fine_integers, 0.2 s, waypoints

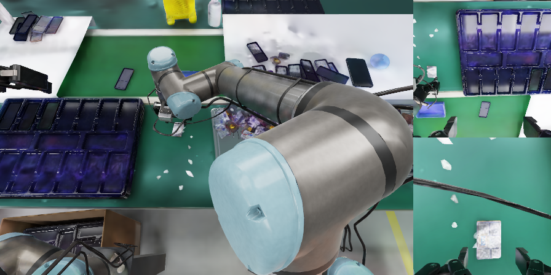R 513 116 53, 0 0 -100, 14 99 0, 66. L 371 367 416, 45 2 -90, 1 100 2, 87. Camera 79 1 763, 46 0 -89, 0 -100 0
51308,11640,5264,-2238,-31310,-1,6589,37062,36749,41588,193,26801,277,8702

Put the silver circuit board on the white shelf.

51139,11606,5121,-2257,-31308,20,6591,37063,36748,41589,193,26800,277,8701
